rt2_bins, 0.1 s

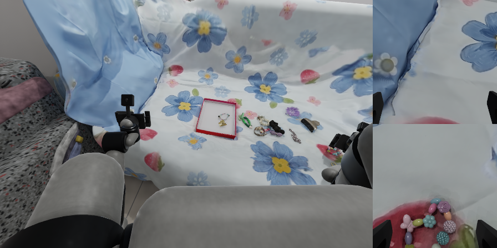R 436 -683 57, 49 -42 -76, -65 -76 0, 71. L 540 272 181, 93 1 -37, 1 -100 0, 89. Base. Camera 60 62 617, 69 -1 -72, -1 -100 1

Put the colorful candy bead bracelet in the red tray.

0 128 128 125 129 128 128 54 128 128 128 128 128 128 3 128 128 128
